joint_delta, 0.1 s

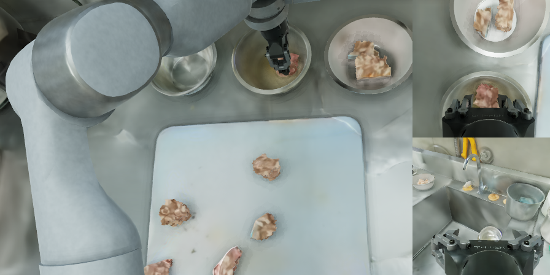R joints -130 35 109 91 39 -22 -75, 309 -591 240, 72 38 -57, 48 -88 2, 102. L joints 140 79 -53 -60 -73 21 52, 600 168 32, 1 -1 -100, -100 -8 -1, 47. Camera 153 11 873, 31 33 -89, 10 -95 -31

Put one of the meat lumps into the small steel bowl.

L476493497476501507503501
